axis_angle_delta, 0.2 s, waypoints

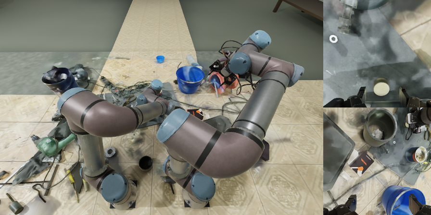R 523 -335 416, 33 22 -92, 60 70 39, 87. L 552 96 85, 10 28 -96, -87 49 6, 59. Camera -124 -8 948, 63 -1 -77, -1 -100 0

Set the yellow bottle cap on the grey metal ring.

right position: 0.1 0.0 0.0; rotation: -0.39 -0.44 0.81 0.7; gripper: 8.7
left position: 0.2 0.6 -0.9; rotation: 0.63 -0.76 -0.17 2.8; gripper: 5.9
